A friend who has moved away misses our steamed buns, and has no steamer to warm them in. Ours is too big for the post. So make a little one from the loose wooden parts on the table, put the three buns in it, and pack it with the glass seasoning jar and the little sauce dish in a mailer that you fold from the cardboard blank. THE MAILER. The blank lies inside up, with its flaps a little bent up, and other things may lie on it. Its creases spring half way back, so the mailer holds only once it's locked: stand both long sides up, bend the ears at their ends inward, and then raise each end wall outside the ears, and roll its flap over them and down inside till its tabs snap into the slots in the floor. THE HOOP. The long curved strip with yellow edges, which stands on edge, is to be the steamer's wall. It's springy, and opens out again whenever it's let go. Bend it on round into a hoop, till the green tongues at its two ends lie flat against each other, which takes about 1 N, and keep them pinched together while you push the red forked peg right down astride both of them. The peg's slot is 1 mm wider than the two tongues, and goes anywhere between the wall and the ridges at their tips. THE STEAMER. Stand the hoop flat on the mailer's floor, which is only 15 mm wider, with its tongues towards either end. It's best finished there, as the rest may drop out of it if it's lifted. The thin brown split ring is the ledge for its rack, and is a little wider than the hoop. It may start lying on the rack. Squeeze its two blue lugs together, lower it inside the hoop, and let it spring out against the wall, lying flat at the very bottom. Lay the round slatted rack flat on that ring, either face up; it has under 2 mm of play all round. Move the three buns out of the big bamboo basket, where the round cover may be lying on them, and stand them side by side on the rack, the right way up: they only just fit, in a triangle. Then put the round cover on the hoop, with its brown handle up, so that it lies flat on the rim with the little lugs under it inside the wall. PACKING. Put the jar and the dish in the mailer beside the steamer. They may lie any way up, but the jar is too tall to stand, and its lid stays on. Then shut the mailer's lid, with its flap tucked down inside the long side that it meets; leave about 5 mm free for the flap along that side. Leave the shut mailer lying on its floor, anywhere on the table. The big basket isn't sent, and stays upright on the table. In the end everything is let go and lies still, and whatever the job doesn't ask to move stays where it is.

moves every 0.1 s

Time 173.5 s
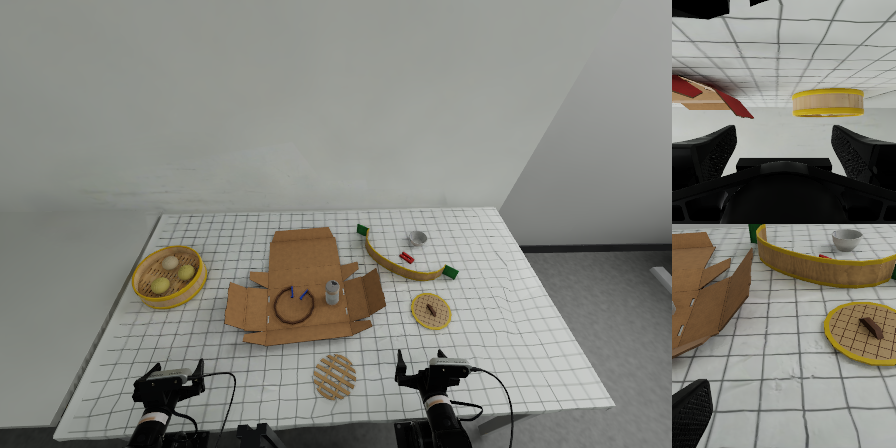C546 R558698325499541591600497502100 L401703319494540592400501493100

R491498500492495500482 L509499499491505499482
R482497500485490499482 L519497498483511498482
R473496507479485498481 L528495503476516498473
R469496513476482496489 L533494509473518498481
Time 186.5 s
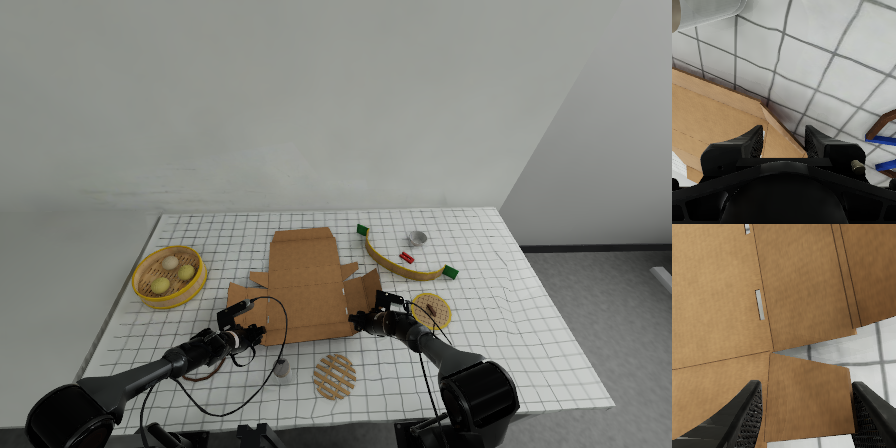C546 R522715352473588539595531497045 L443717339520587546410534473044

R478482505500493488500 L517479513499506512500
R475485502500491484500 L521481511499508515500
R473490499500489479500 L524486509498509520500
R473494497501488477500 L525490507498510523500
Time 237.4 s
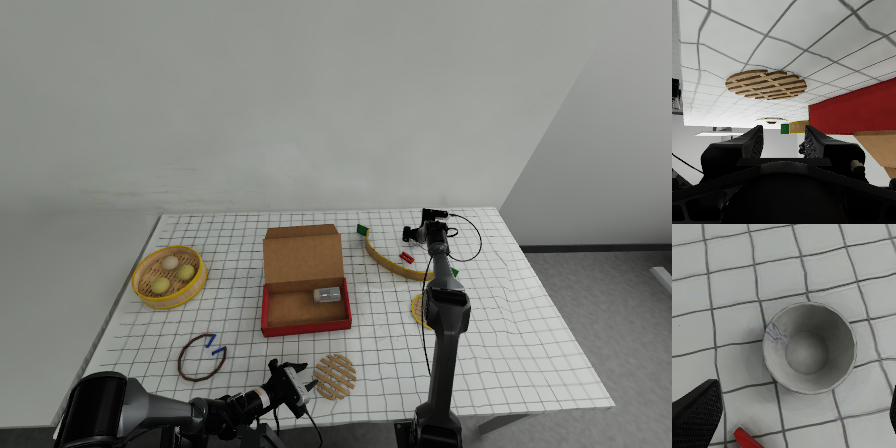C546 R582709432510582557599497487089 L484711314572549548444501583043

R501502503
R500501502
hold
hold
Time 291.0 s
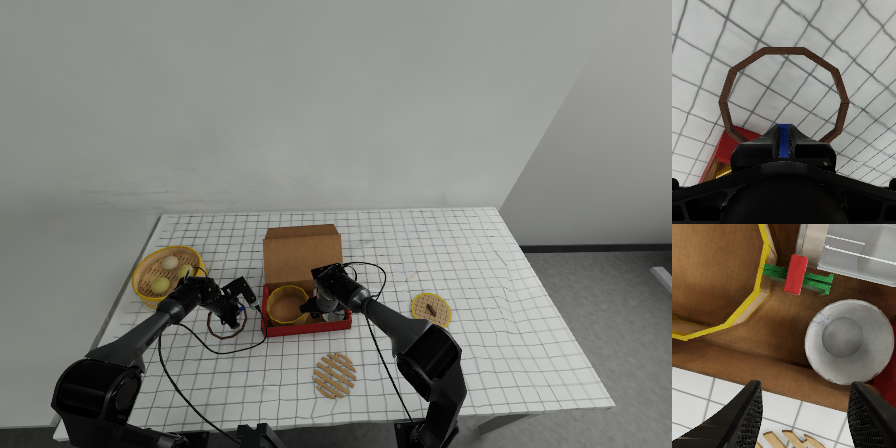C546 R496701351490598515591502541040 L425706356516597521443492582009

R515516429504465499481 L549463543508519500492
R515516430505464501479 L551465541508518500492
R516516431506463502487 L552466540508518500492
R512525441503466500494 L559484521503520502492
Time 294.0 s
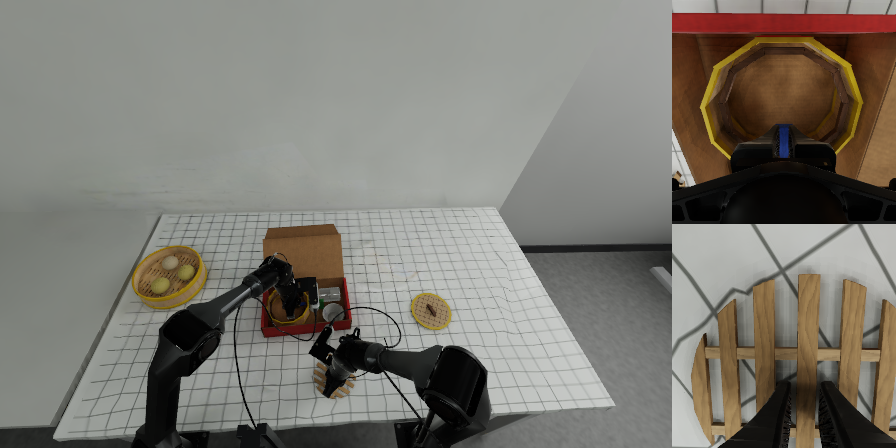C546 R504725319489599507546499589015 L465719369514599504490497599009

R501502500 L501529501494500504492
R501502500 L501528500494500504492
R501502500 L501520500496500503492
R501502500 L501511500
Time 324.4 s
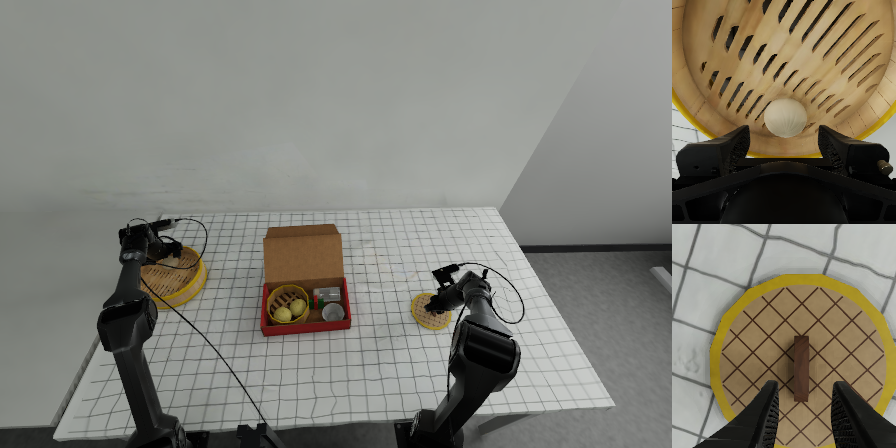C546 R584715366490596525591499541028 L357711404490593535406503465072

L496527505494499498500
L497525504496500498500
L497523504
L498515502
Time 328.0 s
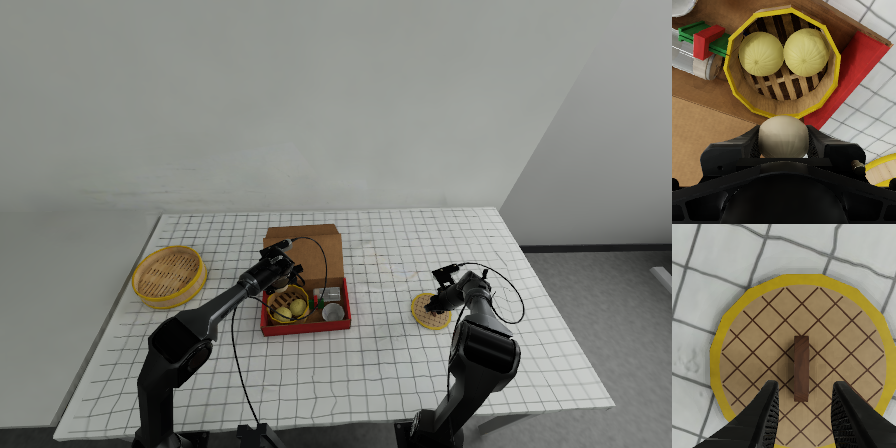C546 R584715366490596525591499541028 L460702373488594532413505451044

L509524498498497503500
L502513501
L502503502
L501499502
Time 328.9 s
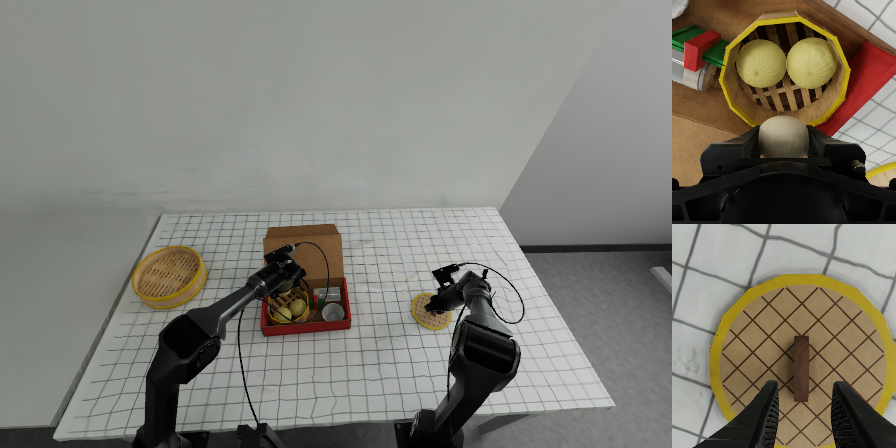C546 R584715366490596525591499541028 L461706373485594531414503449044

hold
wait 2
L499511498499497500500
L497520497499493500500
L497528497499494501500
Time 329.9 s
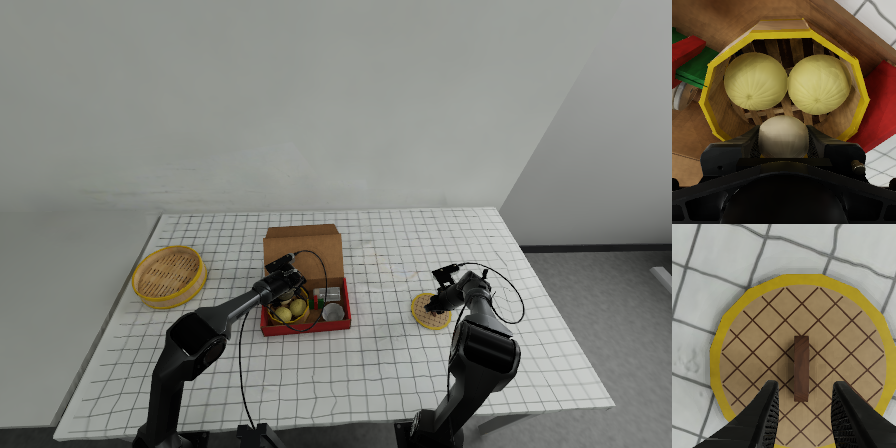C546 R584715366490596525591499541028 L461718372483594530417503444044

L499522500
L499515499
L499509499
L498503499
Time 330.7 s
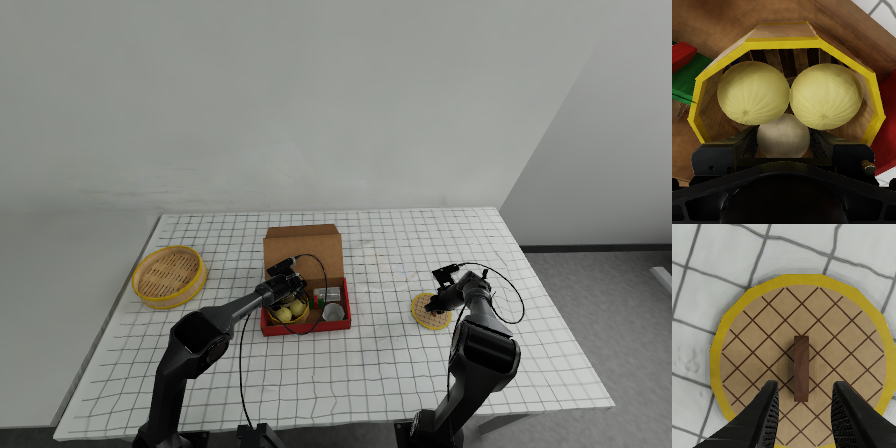C546 R584715366490596525591499541028 L461722372483594530417503444054

L498500499
L498500499
L498500499
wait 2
L499494499
L499487498
L499467496500501499500
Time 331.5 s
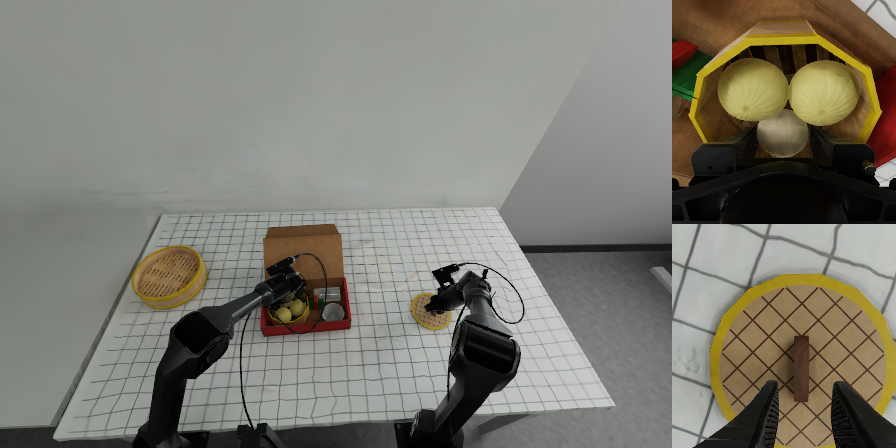C546 R584715366490596525591499541028 L461720372482594530417502444054

L500448495
L494432492504506494500
L487425488507512491500
L468439479506515492500
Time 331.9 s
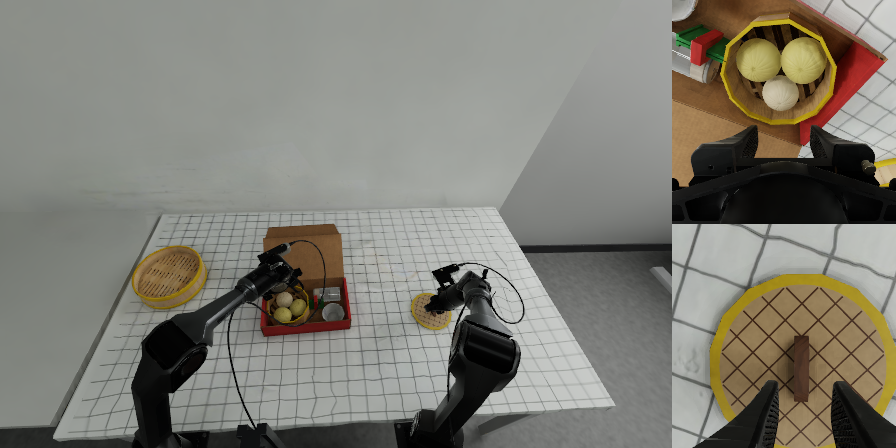C546 R584715366490596525591499541028 L458698369490593536413510451054

L452456474504515495500
L439479469501515499500
L435493467499515500500
L434500466501514501500
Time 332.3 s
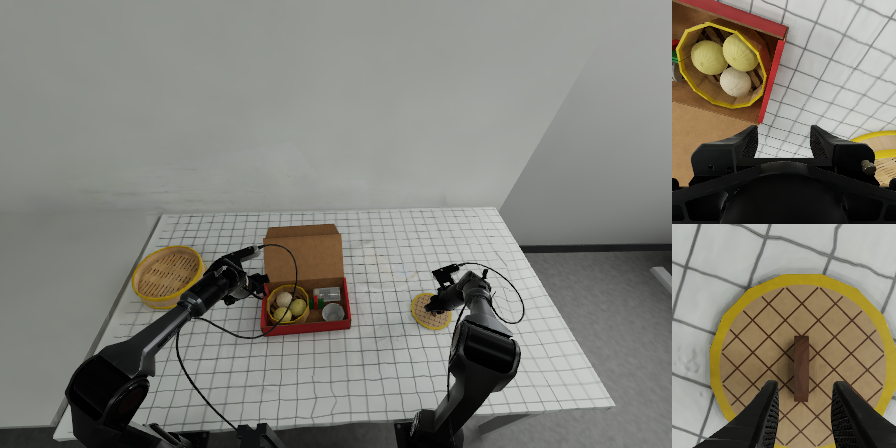C546 R584715366490596525591499541028 L437690358497593537407511466054

L434501466503513501500
L434501467506510502500
L433501467508507502500
L433502467509503504500
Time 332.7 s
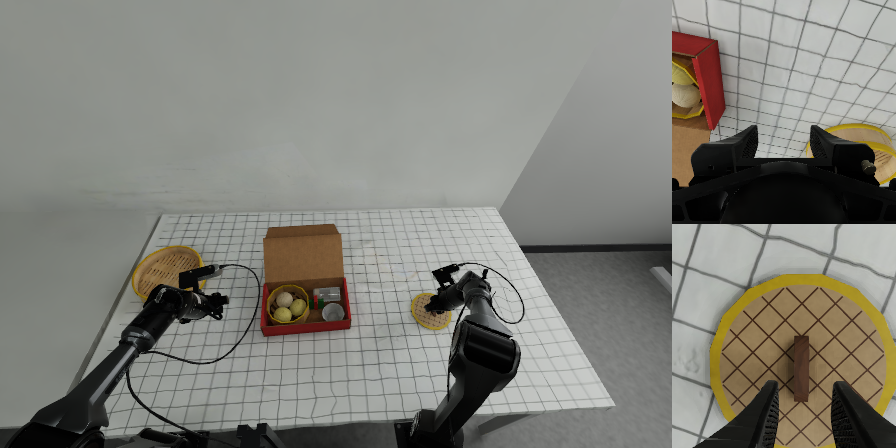C546 R584715366490596525591499541028 L412690345498591541404509475054

L433503467510500506500
L440515471504497506500
L447526475499495505500
L464533483494497502500
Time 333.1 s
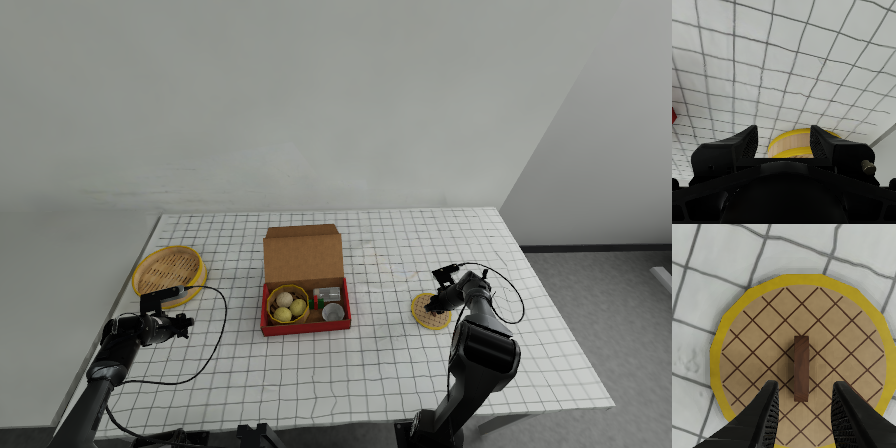C546 R584715366490596525591499541028 L392696334491590542404503472054

L477534489492499500500
L489523496494500499500
L496513499
L499506501
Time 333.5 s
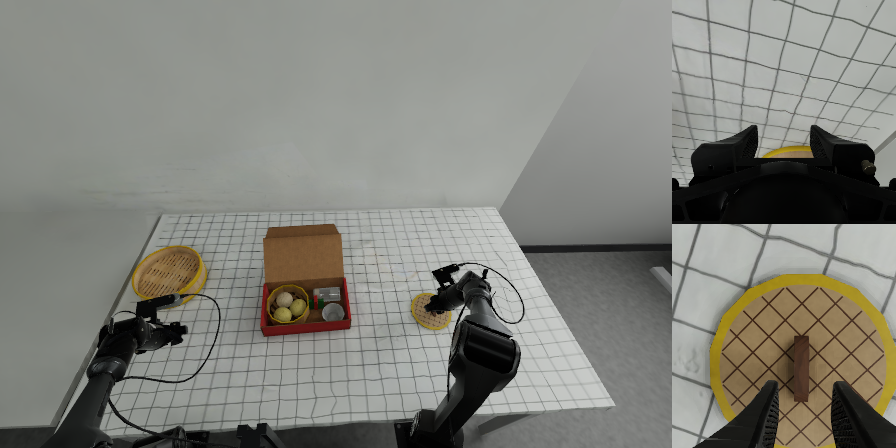C546 R584715366490596525591499541028 L388701331490593536404501472054

L500504501
L501504501
L501504501
L501503501
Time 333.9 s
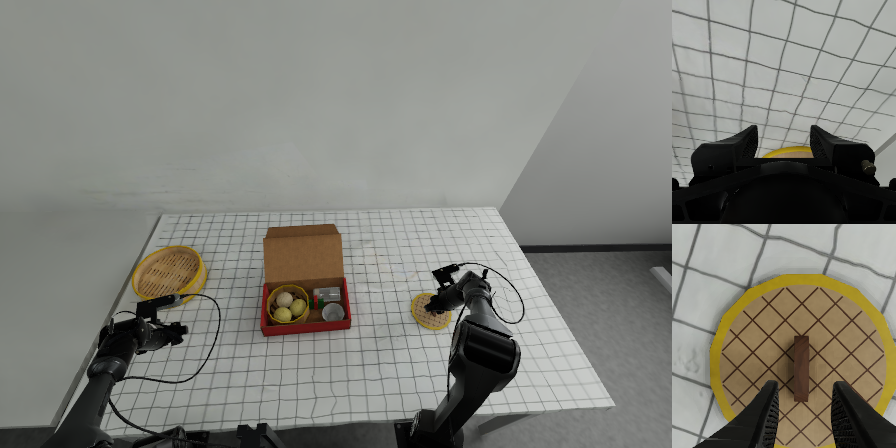C546 R584715366490596525591499541028 L388702332491593536404502472054

hold
hold
hold
hold
R499511503500498500500
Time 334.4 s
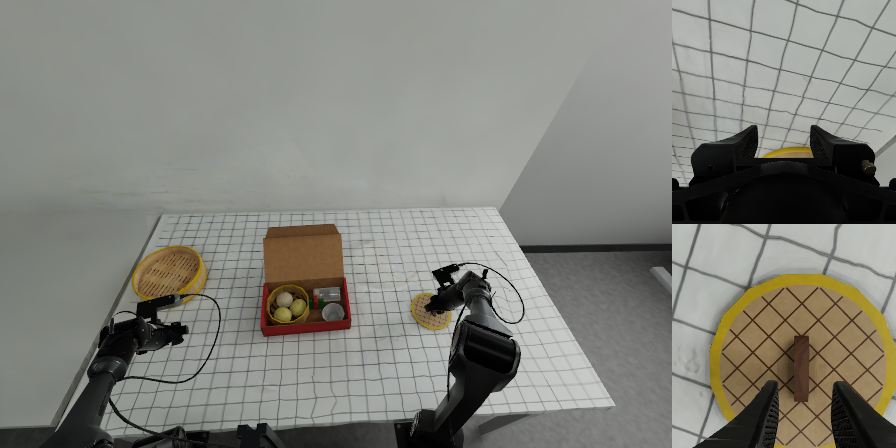C546 R584715366490596525591499541028 L388702332491593536404502471054

R498522506500496499500
R497527508500497499500
R496527508
R496516506
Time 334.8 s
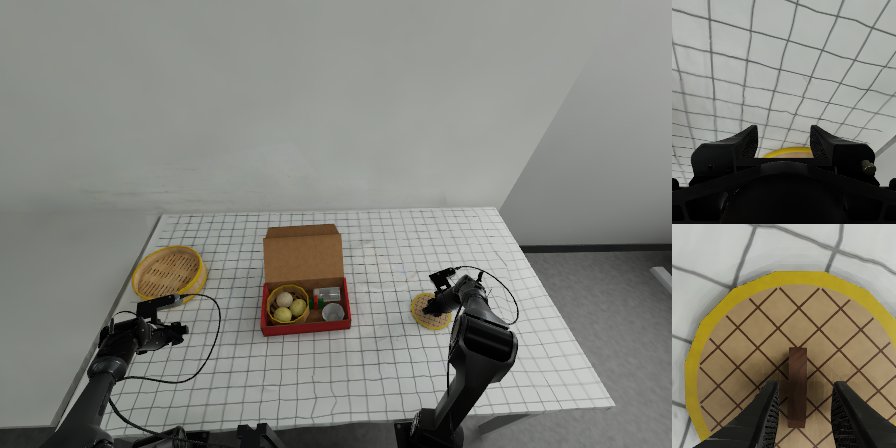C546 R584723367490597524591498542028 L388702332491593536404502471054

R496508504
R497501502
R497499501
R497499500500498500472
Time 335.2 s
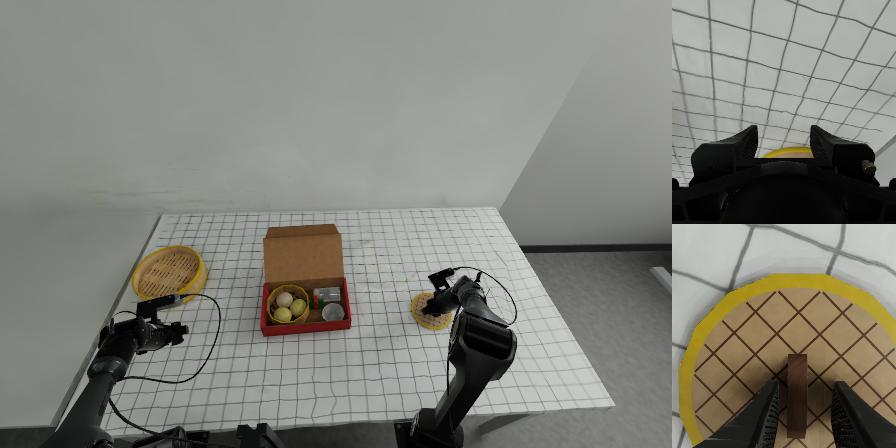C546 R584724368491596525591498542021 L388702332491593536404502471054

R497499501500498500472
R497499501500498500487
R497499501500499500491
R497499500500499500491
R498499500500499500491
R498499500
hold
R496478500503500499491
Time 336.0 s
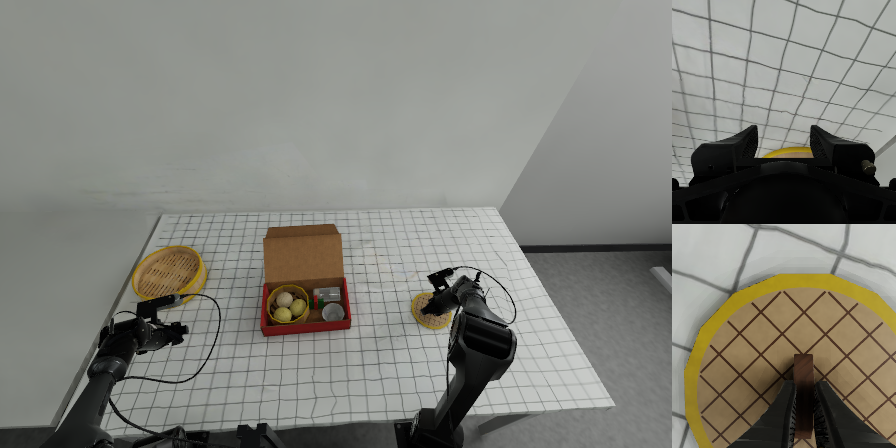C546 R583723368491596525590498543010 L388702332491593536404502471054

R493456500506501498491
R471450500507497499491
R451455501505493499491
R433470501501490501491
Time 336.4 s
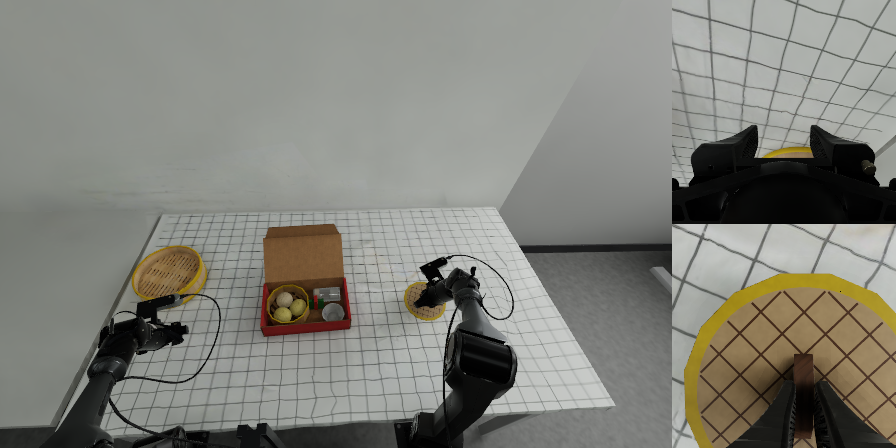C546 R572708369489594531587494549010 L388702332491593536404502471054

R425481500498489502491
R424487499496488502491
R424487501496488502491
R425485502497489501491
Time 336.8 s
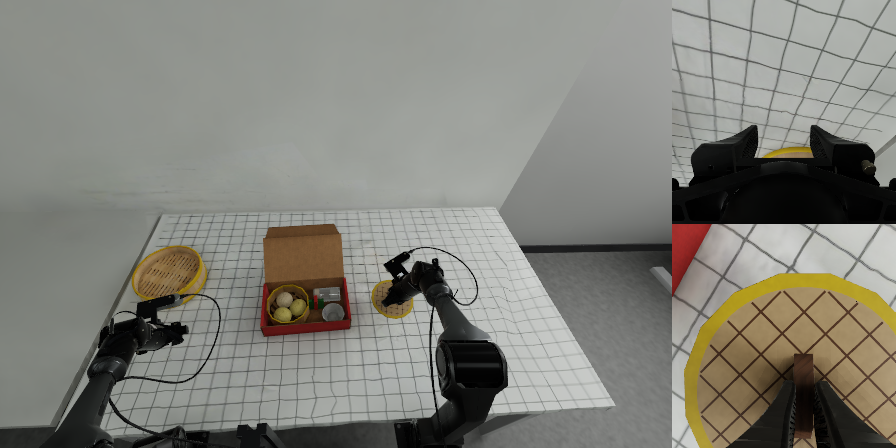C546 R545704369483595525578498562010 L388702332491593536404502471054

R424486503497490500491
R424488503497491500491
R425490503497492499491
R425489503498493499491
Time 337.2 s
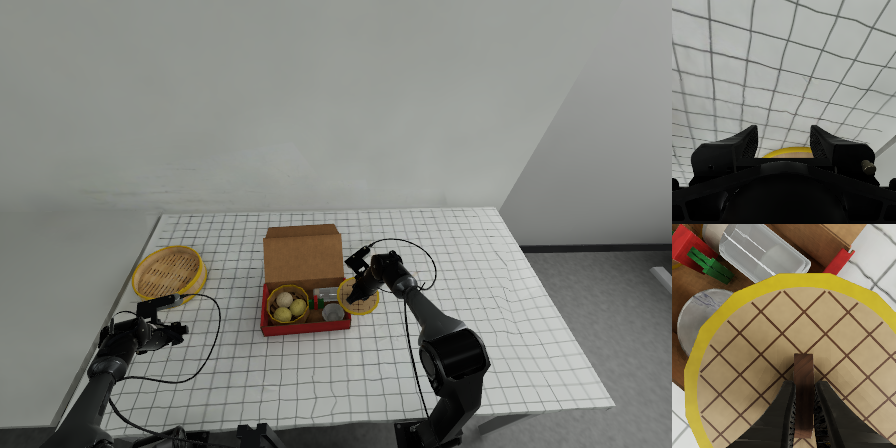C546 R518699369480596520569500573010 L388702332491593536404502471054

R425489503499494499491
R425489503501495500491
R425489503502496501491
R424489504503496502491
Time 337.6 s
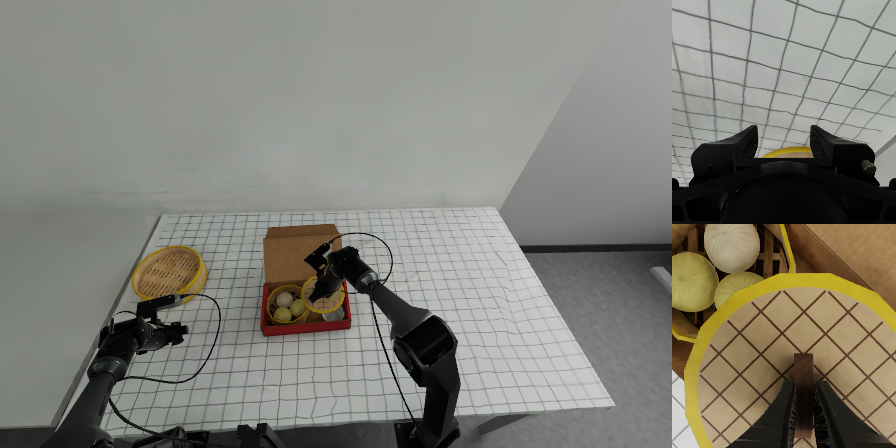C546 R491695369477596518562500578010 L388702332491593536404502471054

R424489504504497502491
R433503505503498501491
R442516505501500499491
R466530505498502497491
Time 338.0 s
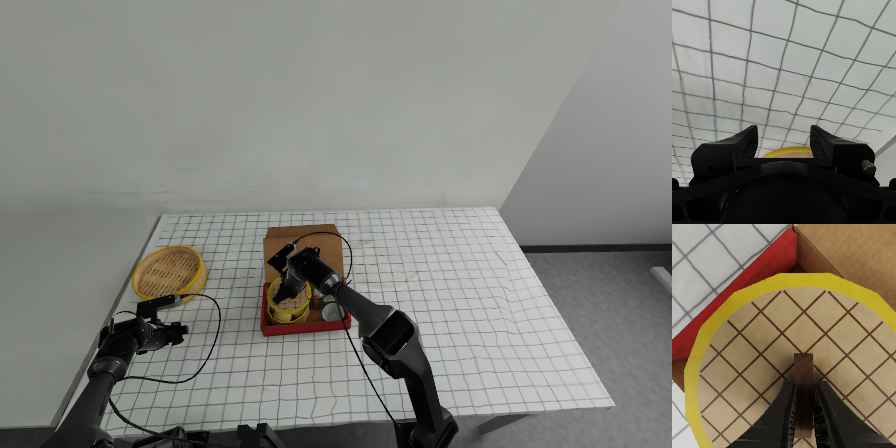C546 R467697368475595519558499581010 L388702332491593536404502471054

R486536504496503495491
R498525505497503497491
R501511506500503498491
R501500506
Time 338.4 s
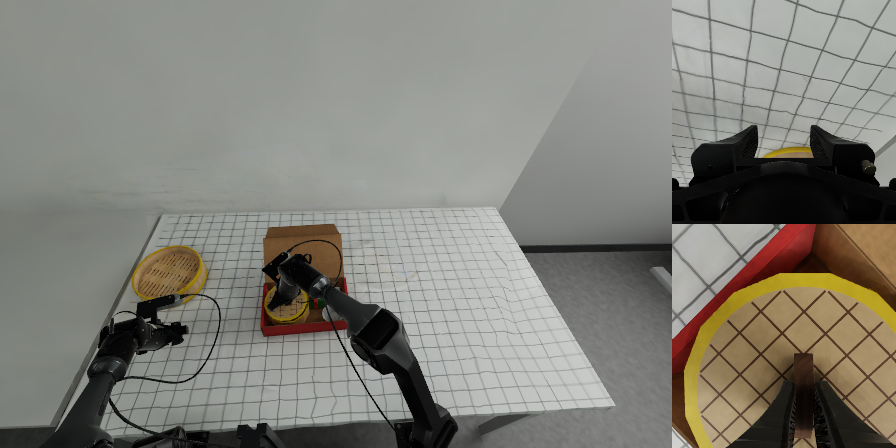C546 R465706368480597516559499581010 L388702332491593536404502471054

R501497506
R502498506
R502498506
R501498505
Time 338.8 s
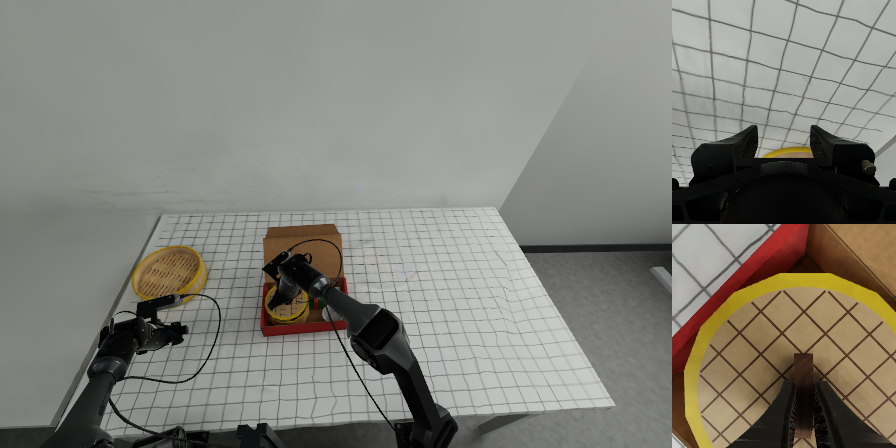C546 R465705368480597517560498580010 L388702332491593536404502471054

R500498504
R500499502
hold
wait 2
R501505501
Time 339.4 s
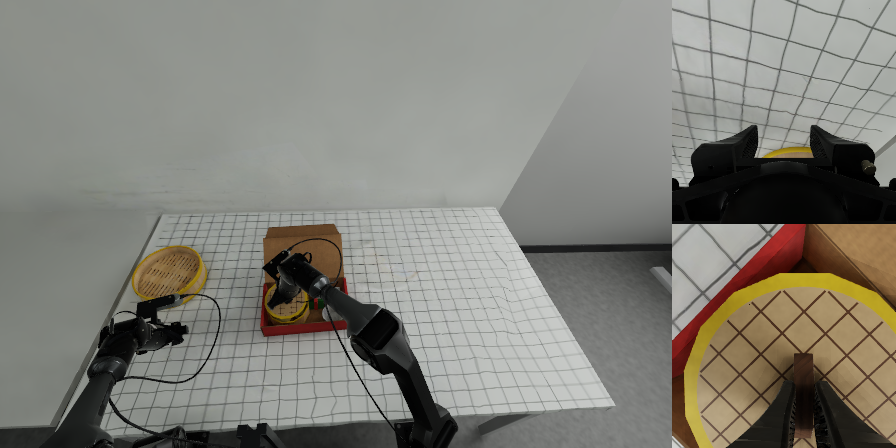C546 R465705369480596518560498580010 L388702332491593536404502471054

R502510501499500500491
R503514501
R503517501
R502515500
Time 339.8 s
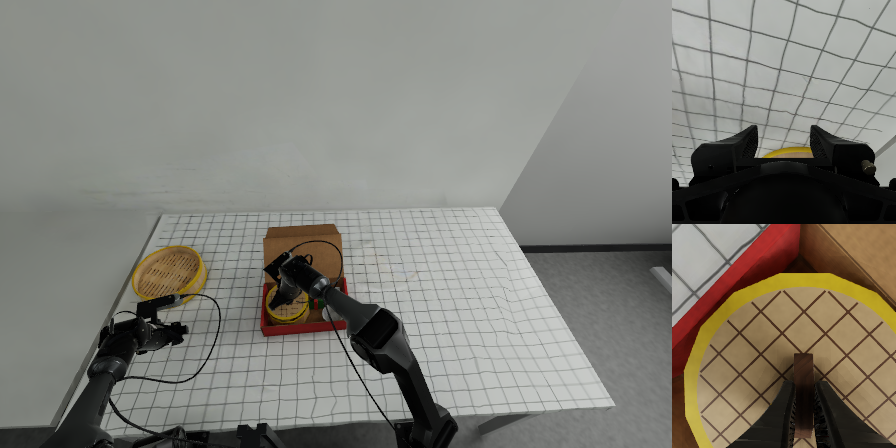C546 R466708369480596518561498579010 L388702332491593536404502471054

R501511499
R501510499
R501512499
R501510499
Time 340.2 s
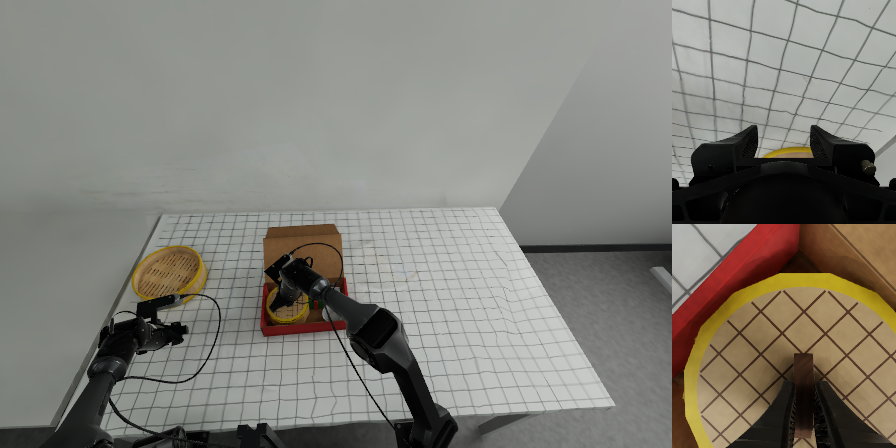C546 R466711369480596518561498579010 L388702332491593536404502471054

R501507499
R501504499
R501503499
R501503499499499500519
R501503498499499500519
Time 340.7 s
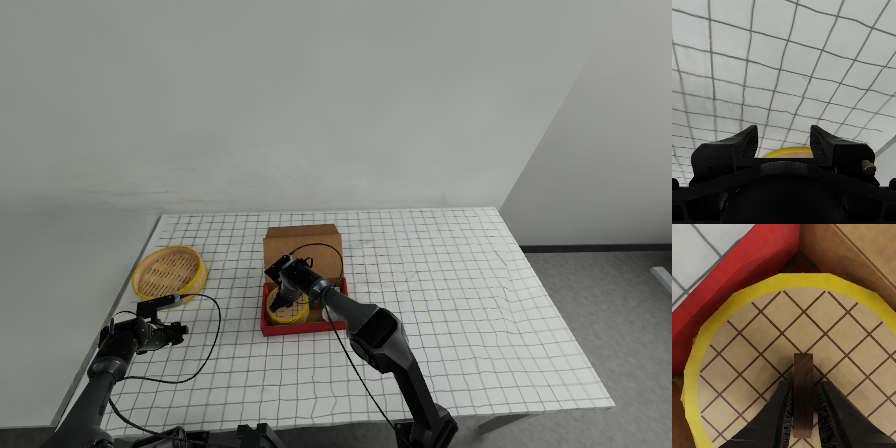C546 R466711369480596518561498579020 L388702332491593536404502471054

R501503499499499500513
R502503498
R502503498
R502503498
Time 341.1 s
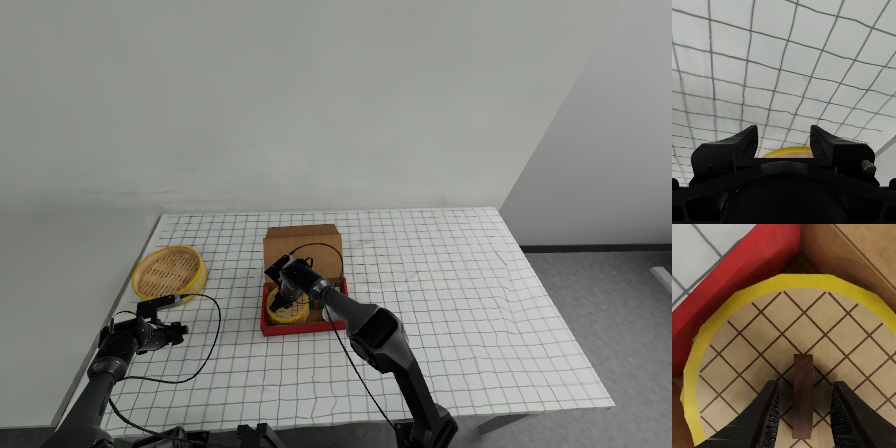C546 R466711370479596518560498580027 L388702332491593536404502471054

R502503499
R501503499
R502496498
R502489498
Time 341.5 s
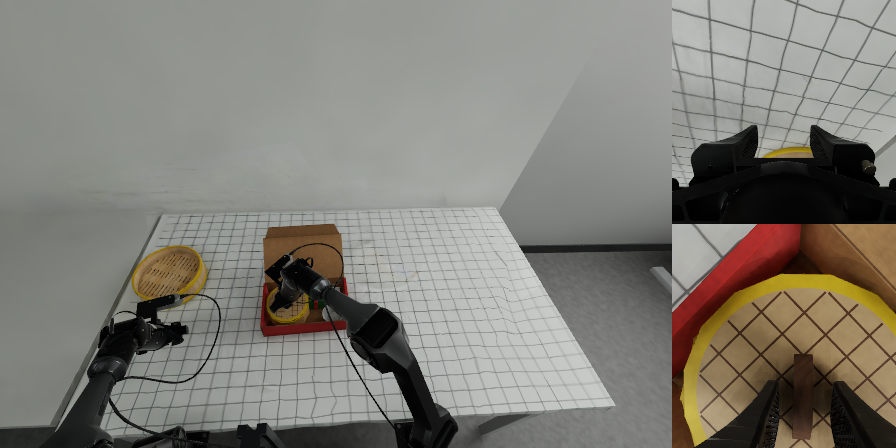C546 R466711370479596518560498580027 L388702332491593536404502471054

R502468500502497501500
R502447503505493504500
R505431520514486508500
R509426536521481511500
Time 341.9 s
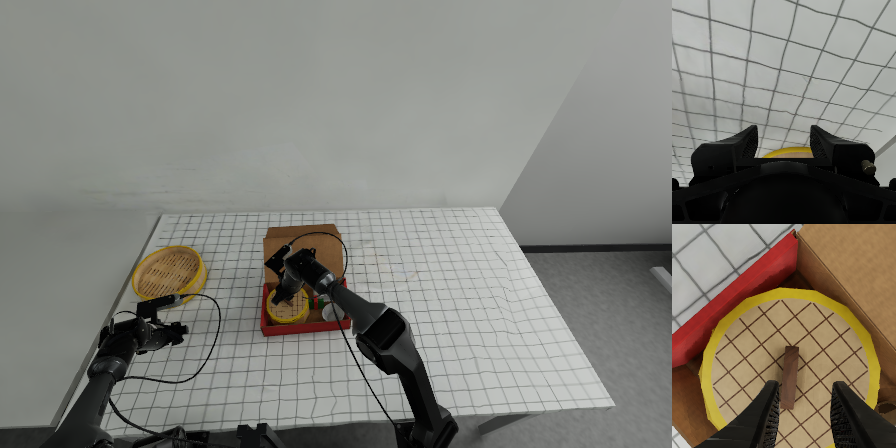C546 R467698373474594521552495585027 L388702332491593536404502471054

R515433551527476510515
R516439560531474508515
R516442564536472504507
R516442565540471501500
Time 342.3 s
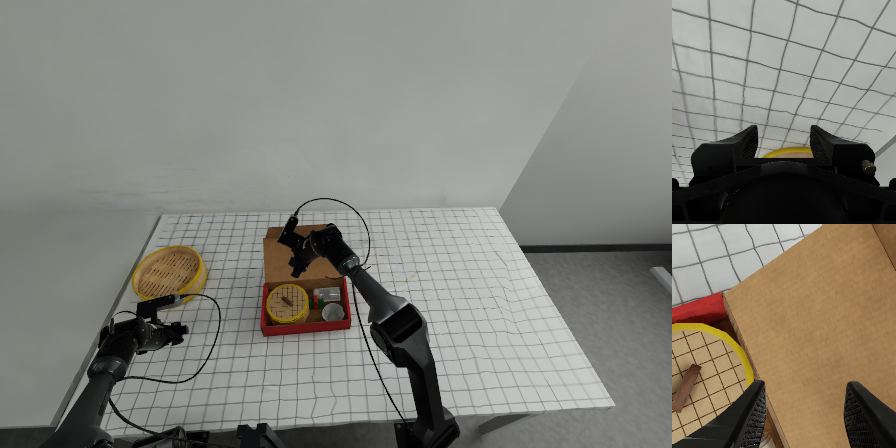C546 R472680394457581539527470592041 L388702332491593536404502471054

R516445565543473496500
R516448565544476494500
R513460564540481492500
R511470564537485492500
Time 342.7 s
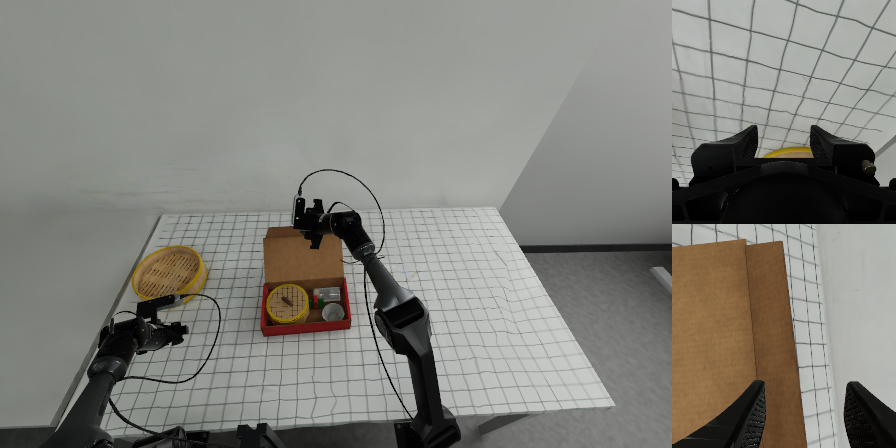C546 R477665418447561559500431572041 L388702332491593536404502471054

R505489552527490494500
R501504540518493495500
R498504522509496498500
R497498509505498500500
